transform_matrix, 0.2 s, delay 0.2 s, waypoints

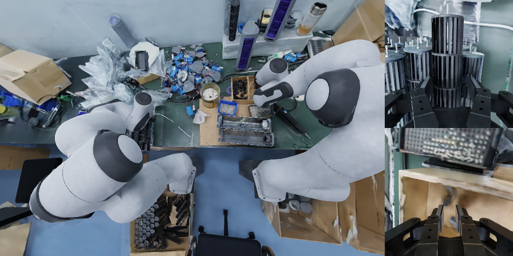R 540 -206 43, 27 3 -96, -95 -16 -27, 18. L 285 495 115, -6 45 -89, 3 -89 -45, 50. Camera 47 31 939, 22 18 -96, 4 -98 -17
right matrix: 0.159 -0.950 0.269 0.540 -0.987 -0.156 0.034 -0.206 0.010 -0.271 -0.963 0.043; gripper: 0.018
left matrix: 0.998 0.026 -0.056 0.285 0.048 -0.892 0.449 0.495 -0.038 -0.451 -0.892 0.115; gripper: 0.050

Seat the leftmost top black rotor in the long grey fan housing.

right matrix: 0.161 -0.948 0.274 0.546 -0.987 -0.158 0.034 -0.206 0.011 -0.276 -0.961 0.038
left matrix: 0.998 0.039 -0.056 0.288 0.060 -0.893 0.447 0.502 -0.033 -0.449 -0.893 0.114
